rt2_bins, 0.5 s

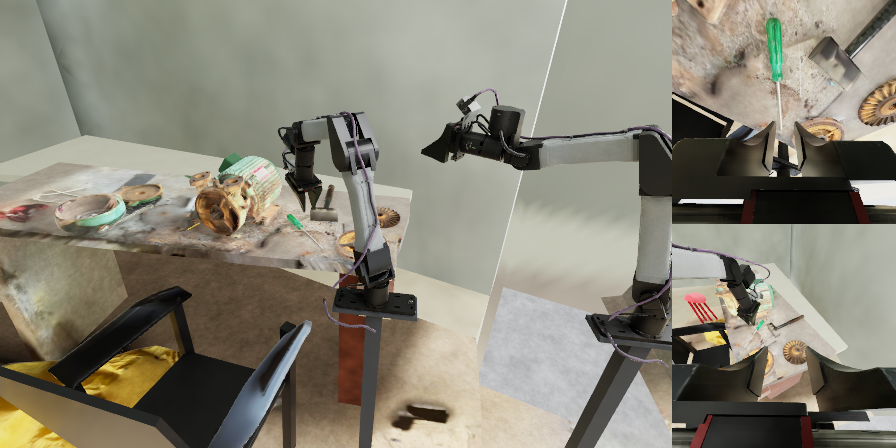R 300 191 317, 51 86 1, 86 -51 0, 60. L 301 552 105, 19 13 -97, 64 -77 2, 29. Camera -756 289 655, 86 14 -49, 16 -99 0

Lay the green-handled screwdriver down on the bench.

0 128 128 128 128 128 128 80 128 128 127 129 129 128 167
